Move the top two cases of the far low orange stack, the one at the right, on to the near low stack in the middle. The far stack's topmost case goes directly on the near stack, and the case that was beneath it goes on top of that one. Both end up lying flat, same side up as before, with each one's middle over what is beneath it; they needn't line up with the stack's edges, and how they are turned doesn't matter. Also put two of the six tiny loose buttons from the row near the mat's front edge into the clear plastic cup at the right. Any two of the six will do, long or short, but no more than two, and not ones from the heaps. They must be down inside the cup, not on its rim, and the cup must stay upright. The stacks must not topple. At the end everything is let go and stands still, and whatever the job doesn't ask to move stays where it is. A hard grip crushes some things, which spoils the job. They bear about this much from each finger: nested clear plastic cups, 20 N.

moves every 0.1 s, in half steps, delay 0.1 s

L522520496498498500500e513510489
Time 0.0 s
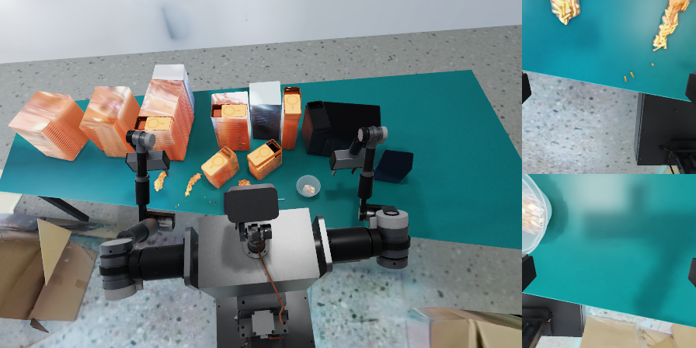C563 R586806399498600499600502508082e602802350 L378806402501600497600499507082e378798344

R494504496 L577572481494492500500e547536459
R494504496 L639622455490488497500e581560423
R498502498 L677638432488486493500e599566399
R496502496 L672616424490488493500e595552402
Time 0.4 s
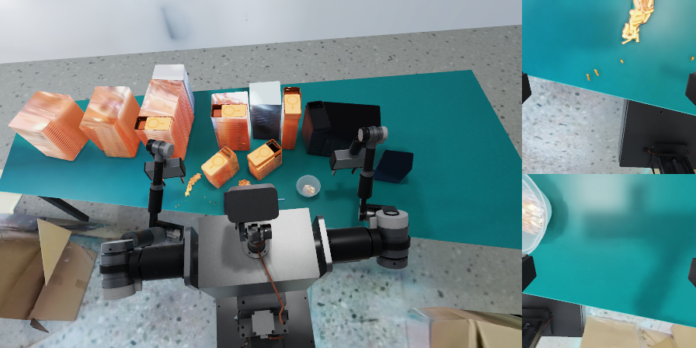C563 R587806399498600500600502508082e602802350 L398823397502600493599499515082e387804335

R496502496 L620572442494492494500e565530430
L552528473e528512470
L510506495
hold
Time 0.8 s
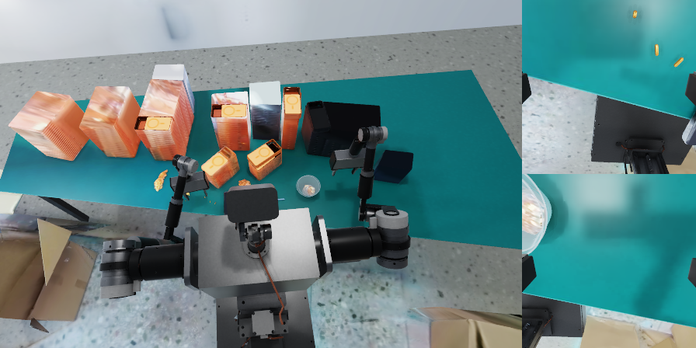C563 R587806399498600500600502508082e602802350 L418836388506599490598496519082e399811323

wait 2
L516516505502490504500e511504491
L545548509509470511500e530510468
L569568511515460513500e544514449
L560556502511470509500e537510454
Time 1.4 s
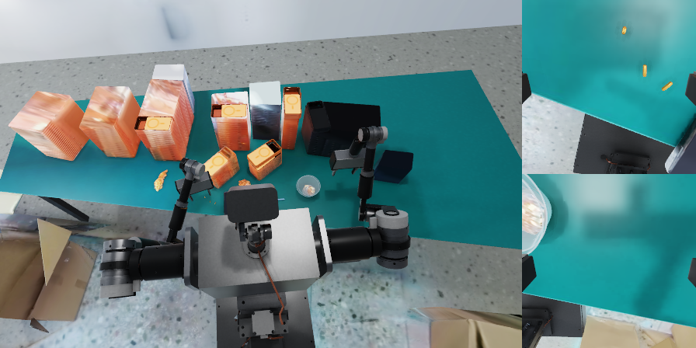C563 R587806399498600500600502508082e602802350 L423842390502600496594499535082e402812320

L528524496504488502500e517504479
L506504496
hold
hold
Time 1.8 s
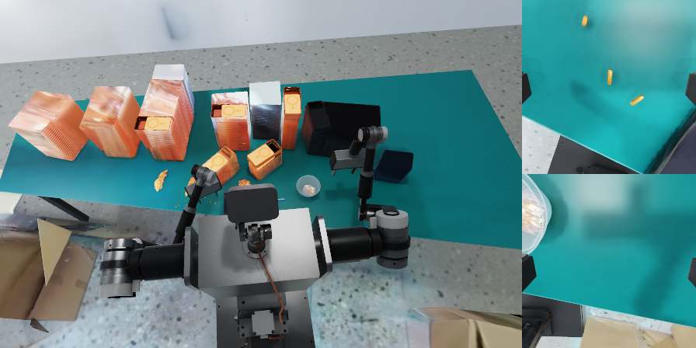C563 R587806399498600500600502508082e602802350 L429847390500600500590500543082e406813315

hold
L500506500500502500460
L502512498500502500460
L502508498500502500460
L500508496500502500468e461502507
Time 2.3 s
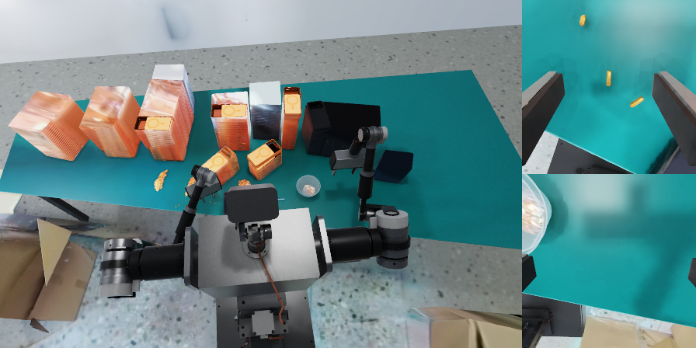C563 R587806399498600500600502508082e602802350 L429848390500600500590500543037e405813314

L502510496500502500487e453502509
L496510498
L498504502
L502504500500502500500
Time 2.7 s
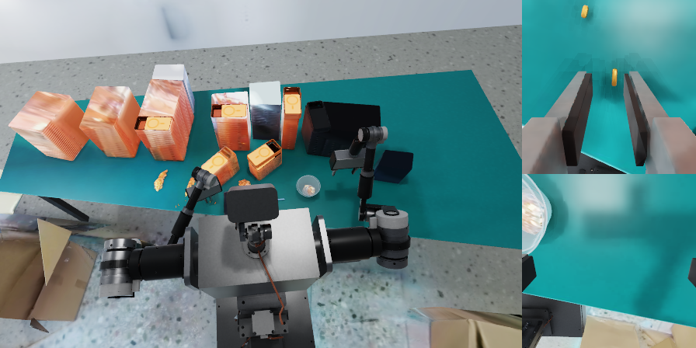C563 R587806399498600500600502508082e602802350 L429850389500600500591500542016e400814315

L502506498e476500504
L500506498e472500506
L498506500502502502500
L500504500
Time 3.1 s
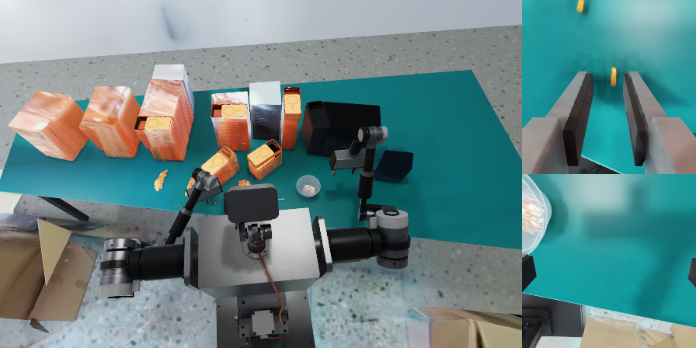C563 R587806399498600500600502508082e602802350 L430852388500600499591500540016e397814315

hold
L500502500
L500504502e481498507
L500504502e479498509
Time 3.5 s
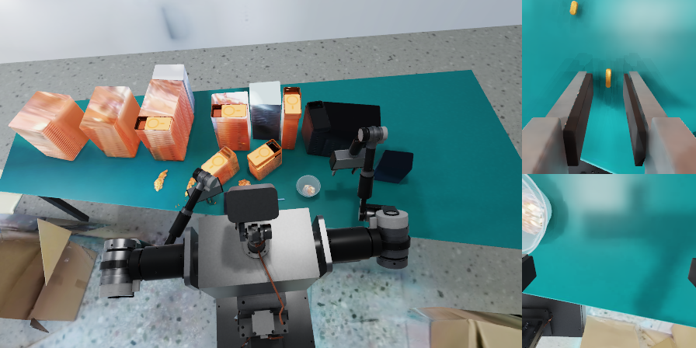C563 R587806399498600500600502508082e602802350 L430852388500600500592500540016e396814315

L498506500
L500506500
L500504500
L500504500
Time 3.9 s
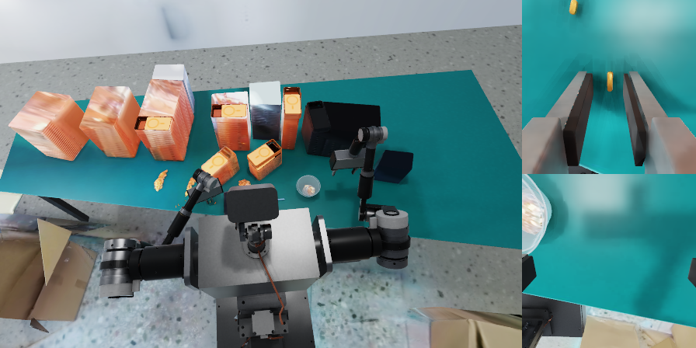C563 R587806399498600500600502508082e602802350 L430853388500600500592500540016e394814316

L500506500
L500506500
Le490498505
Le490498505
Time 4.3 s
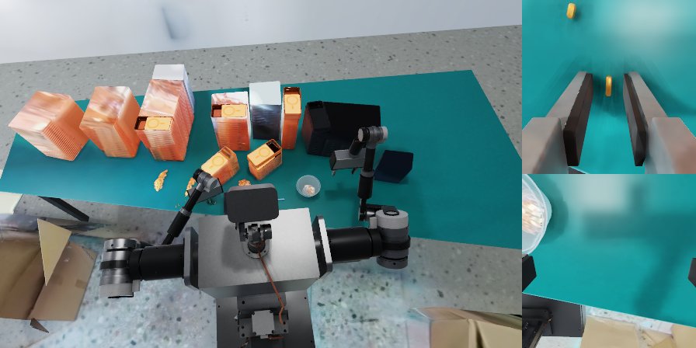C563 R587806399498600500600502508082e602802350 L430854389500600501592500540016e393814316

hold
hold
hold
L500500500498502498485
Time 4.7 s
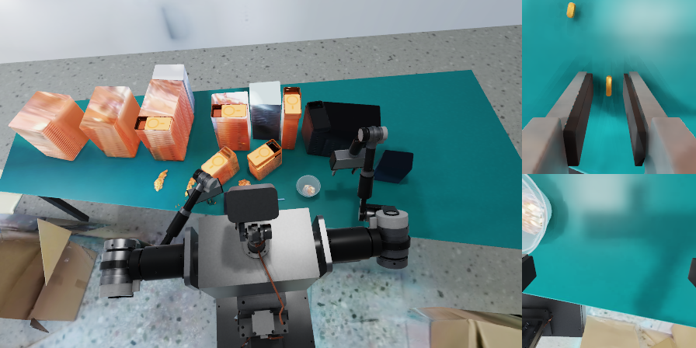C563 R587806399498600500600502508082e602802350 L430854389500600501592500540015e392813316

L500500500498502500485
hold
hold
hold
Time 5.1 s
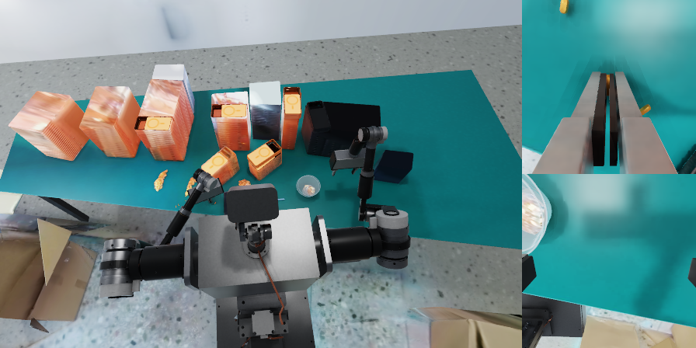C563 R587806399498600500600502508082e602802350 L431854389500600500592500539001e392813317

L500488500
L500478500
L502472502
L502472502
L502484502
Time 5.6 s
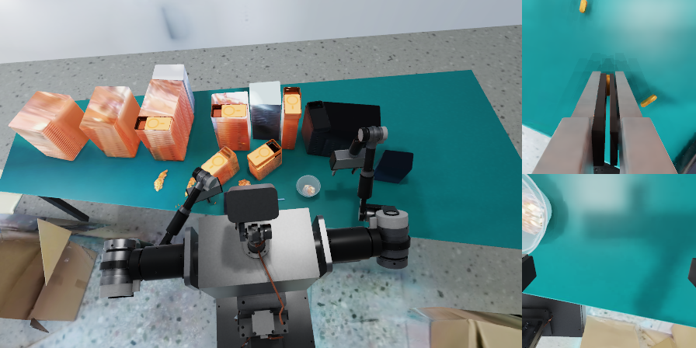C563 R587806399498600500600502508082e602802350 L429850388499600499592502539001e393813318

L502496502
hold
hold
L533492486501504484500e522506477
L597472459501510454500e573514435
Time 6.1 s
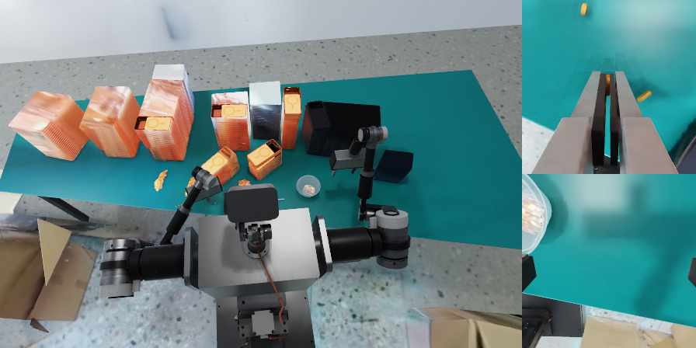C563 R587806399498600500600502508082e602802350 L431848388501600500592499539002e395813317

L628452439502512436499e611512405
L596456450504506448500e594504420
L540482477500500478500e543500463
L508498495
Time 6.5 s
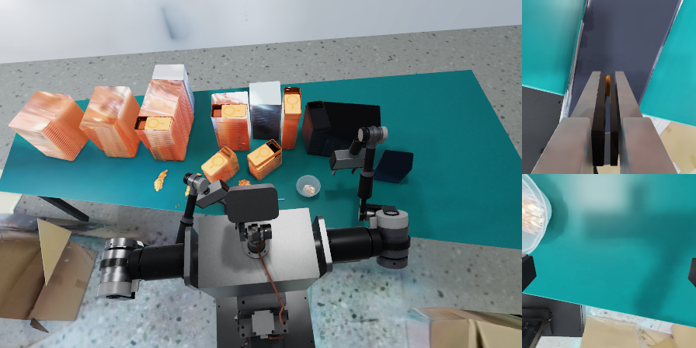C563 R587806399498600500600502508082e602802350 L451840380536593501588466532002e410815304

hold
hold
hold
L512498505502504498500e500500504
L543492523510518495499e503496518
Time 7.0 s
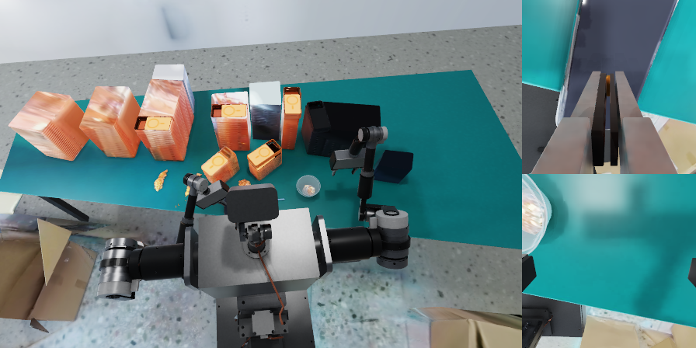C563 R587806399498600500600502508082e602802350 L451840379536593501588465532002e411814304

L583484544521534491499e507492539
L622476560529548490500e512486557
L656468563537560488499e517478573
L678460558543568487500e518472581
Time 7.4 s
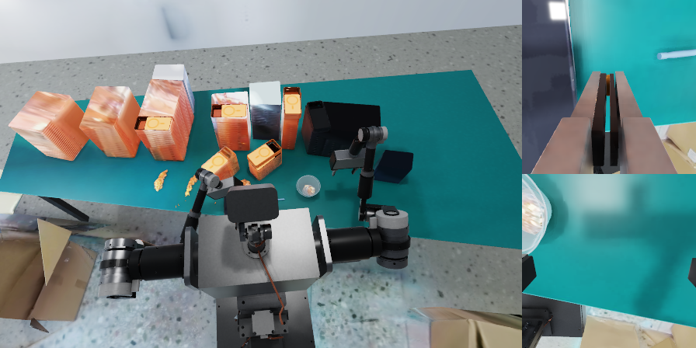C563 R587806399498600500600502508082e602802350 L472837389543590505590456500001e413812312

L687460547547572487500e520464588
L688462535549572489500e524458592
L681468520549572493500e526450592
L666476511548568495500e526444588
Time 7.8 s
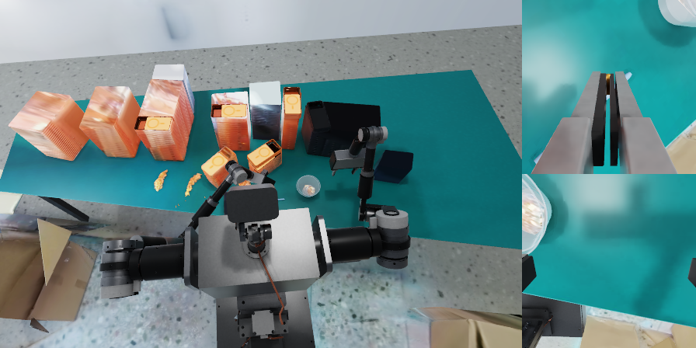C563 R587806399498600500600502508082e602802350 L512830398556583508569460440001e417805330

L642486506548562497500e525444580
L618496502544556501500e523444570
L594504504540548503500e522446560
L570506507534538502500e517454547
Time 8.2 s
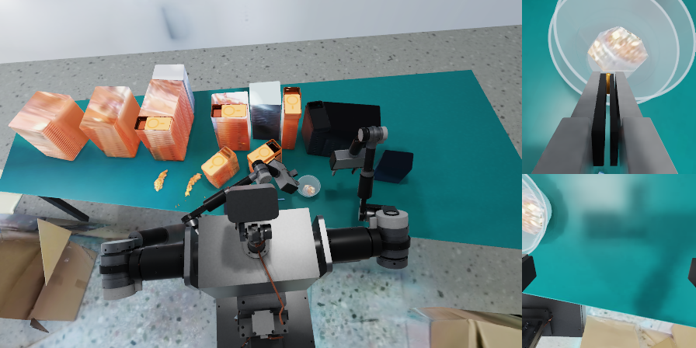C563 R587806399498600500600502508082e602802350 L541827399562578509533485407001e422794345

L544508507524526504500e512466535
L524504506514514503500e509478521
L508500503506506500500e503492508
hold
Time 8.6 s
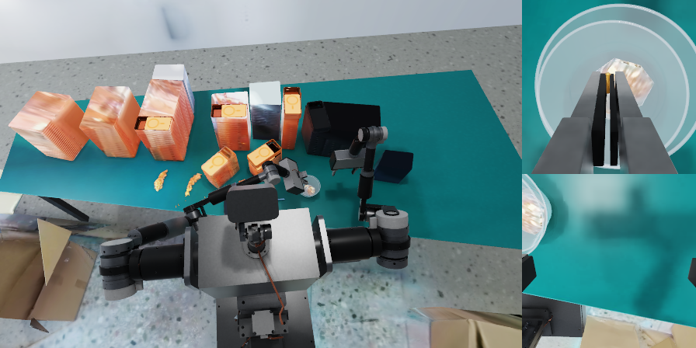C563 R587806399498600500600502508082e602802350 L549829400562578511517500401001e425788352

hold
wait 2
L510526499e508500495
L526576494500502500500e519504485
L525586492e521504485
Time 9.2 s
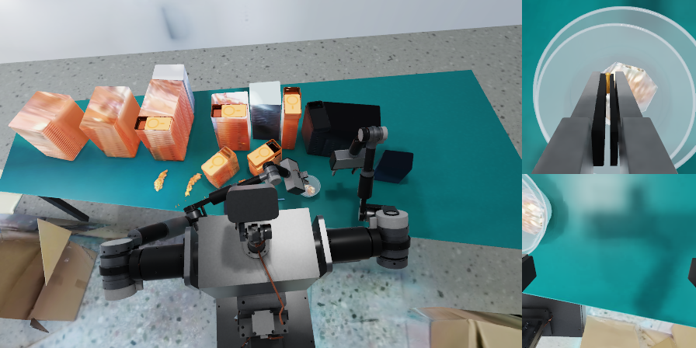C563 R587806399498600500600502508082e602802350 L551832401563577511516501401001e425788352

L511546491e513502491
L502508496
hold
hold
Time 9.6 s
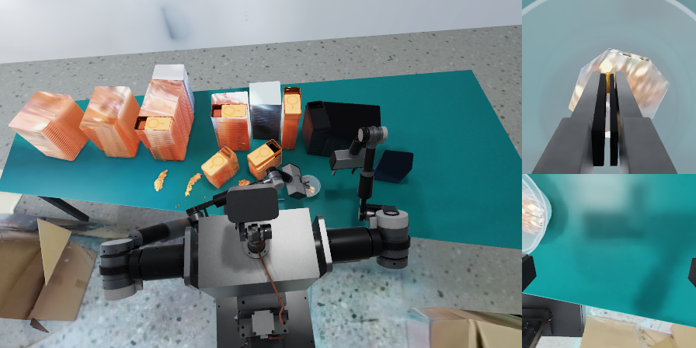C563 R587806399498600500600502508082e602802350 L553841400562577510516501401001e427788350

hold
hold
L500500500500502500514
L500500500500502500512
hold
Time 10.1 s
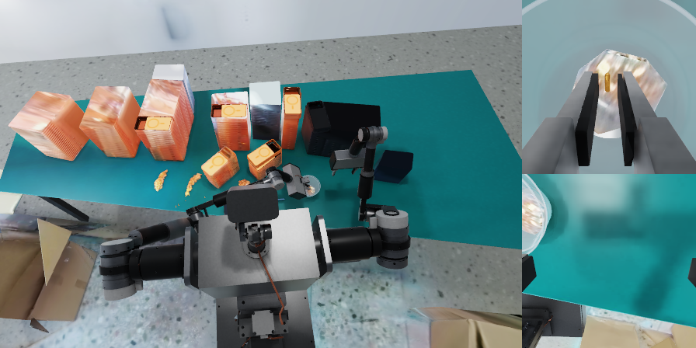C563 R587806399498600500600502508082e602802350 L553841399563577510515501401012e427788350

hold
hold
hold
L491480511498500502500e497488516
L471432536497498508500e488454551
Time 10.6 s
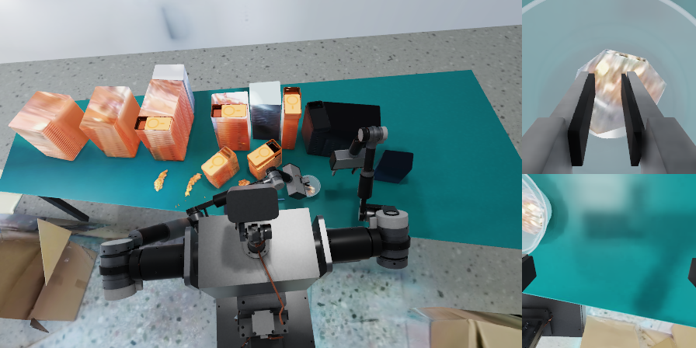C563 R587806399498600500600502508082e602802350 L553841399562578509515500401013e427786352

L452376561497496516500e480416587
L438344560497498520500e479388599
L441348546499500518500e478388587
L460396527501500512500e484420555
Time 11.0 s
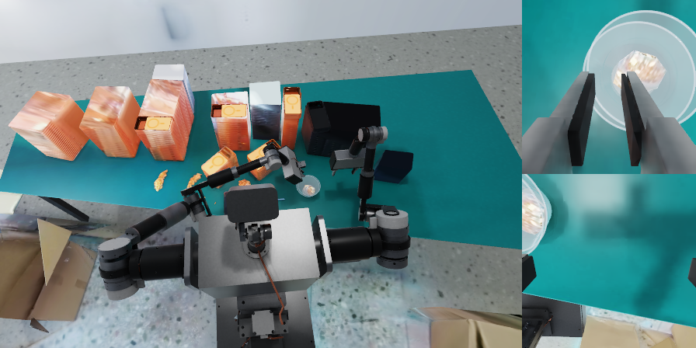C563 R587806399498600500600502508082e602802350 L543816408553585506516497401013e424772365

L483454515504500506500e493466522
L496490504
hold
hold
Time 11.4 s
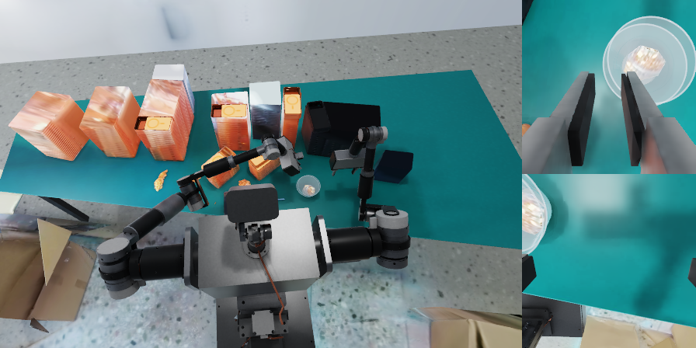C563 R587806399498600500600502508082e602802350 L539806410549587507516499401013e422762372

hold
L451514549491484507500e485490509
L334536641472448526500e456464531
L244536689459424535500e435444544
L286510640468438524500e444450534
L406496556485472509500e471478516
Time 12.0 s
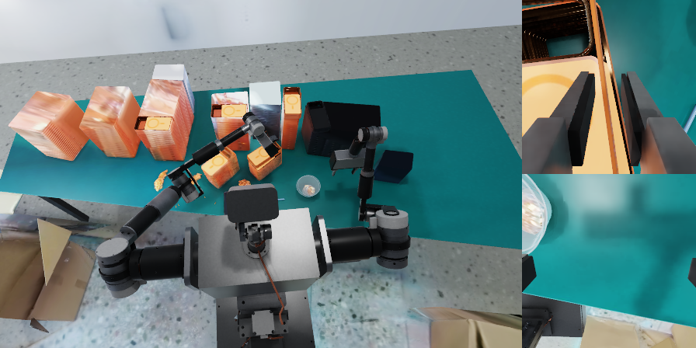C563 R587806399498600500600502508082e602802350 L503813436530595503552486416013e415756377

L481496511498494502500
hold
hold
hold
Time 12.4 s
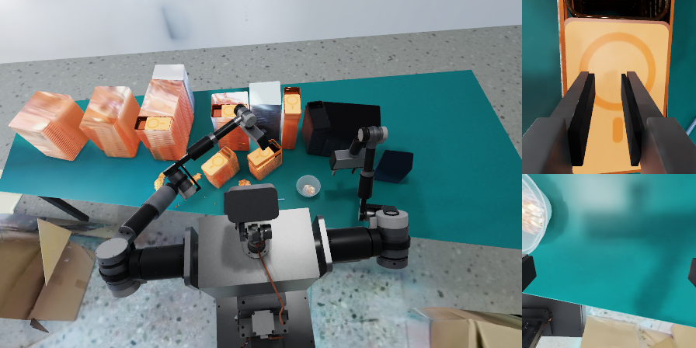C563 R587806399498600500600502508082e602802350 L497812440528596502558484420013e412754378

hold
L502504498500500500540
L504508498500500500540
L504510496500500500540
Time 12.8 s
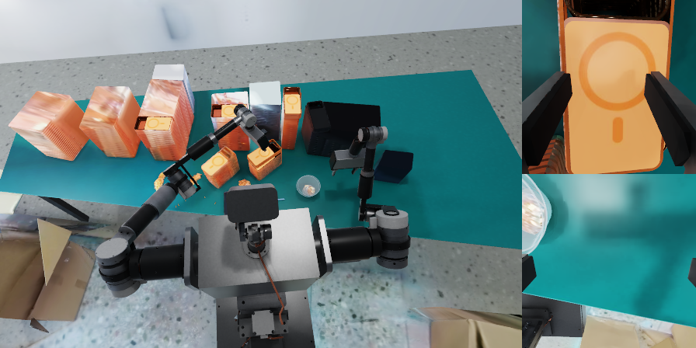C563 R587806399498600500600502508082e602802350 L497812441528596502558484420046e412754378

L504510496500500500529
L504512496500500500510
L504510496
L502510496
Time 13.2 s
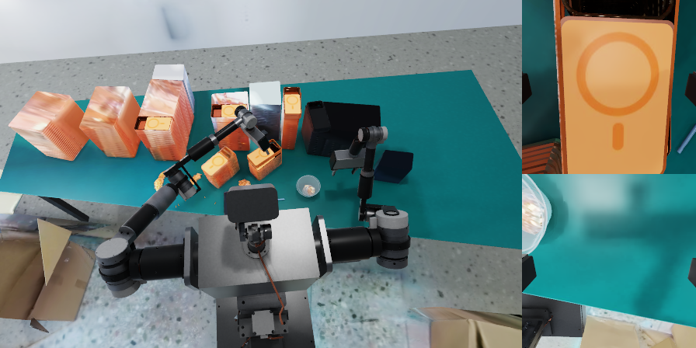C563 R587806399498600500600502508082e602802350 L497814440528596502559485420082e412755378

L504510496
L502512498
L500512498
L500512498
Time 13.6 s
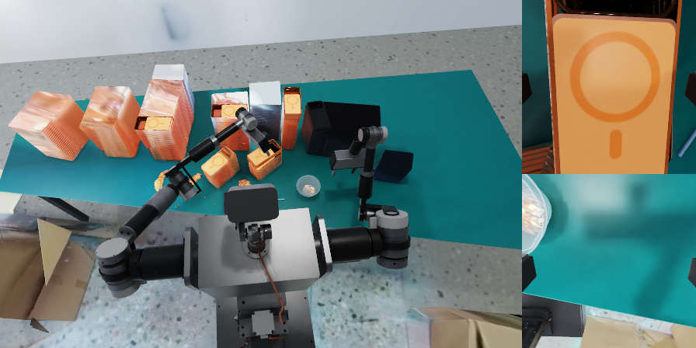C563 R587806399498600500600502508082e602802350 L498816440528596502559485421082e412756378

L500510500
L500506500
L500506498
L502506496
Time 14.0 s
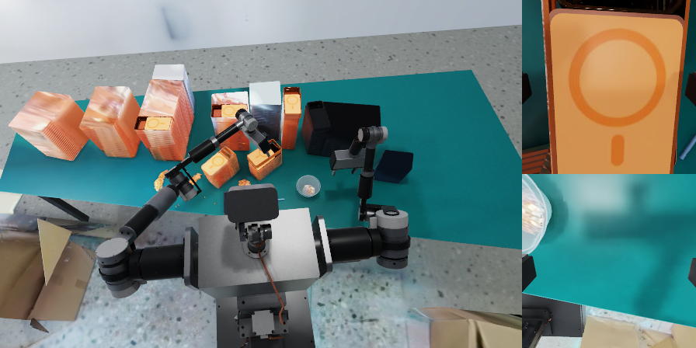C563 R587806399498600500600502508082e602802350 L498818440528596502559485421082e413756377

L502504496
L502502496
L502502496
L502502496
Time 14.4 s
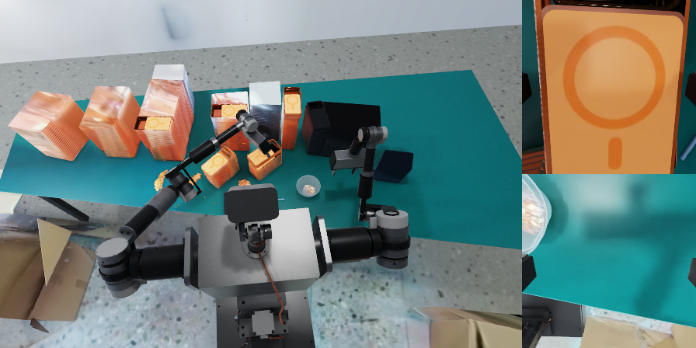C563 R587806399498600500600502508082e602802350 L498819439528596502559485421082e413757377

L502502496
L502502498502500502500
L500504498506500504500
L500506498508500505500e505518490
